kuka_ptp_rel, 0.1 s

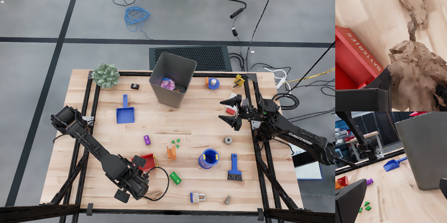R joints -31 7 0 2 -21 13, 73 -226 173, 19 98 -9, 94 -21 -25, 80. L joints -39 106 85 -59 -4 -17, -242 159 105, -6 -14 -99, -92 39 0, 19. Camera -312 22 1031, 40 0 -92, 2 -100 0

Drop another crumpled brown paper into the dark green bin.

L: PTP_REL {A1 2.04, A2 -0.70, A3 0.14, A4 0.65, A5 -0.69, A6 0.44}
L: GRIP(0.0)
